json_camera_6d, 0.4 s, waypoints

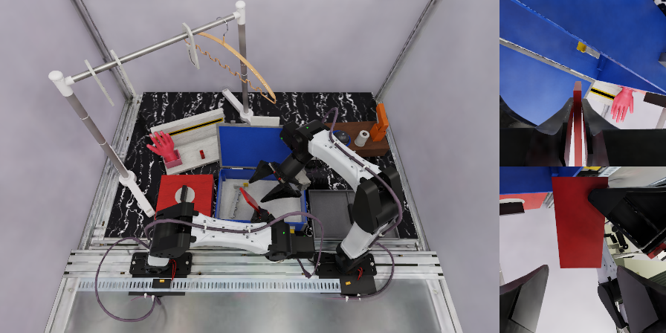R 32 69 815, -62 71 33, 44 66 -61, 76. L 32 145 857, -7 -20 98, -81 58 6, 8. Camera 947, 0 -50 -86
{"right": {"position": [0.032, 0.069, 0.815], "rotation": [0.655, 0.232, 0.719, 0.436, 0.661, -0.611], "gripper": 0.076}, "left": {"position": [0.032, 0.145, 0.857], "rotation": [0.576, 0.792, 0.201, -0.815, 0.577, 0.061], "gripper": 0.008}}

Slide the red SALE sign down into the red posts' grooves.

{"right": {"position": [0.096, 0.039, 0.814], "rotation": [0.669, -0.216, 0.711, 0.567, 0.767, -0.301], "gripper": 0.077}, "left": {"position": [-0.004, 0.097, 0.858], "rotation": [0.777, 0.623, 0.094, -0.629, 0.772, 0.090], "gripper": 0.000}}
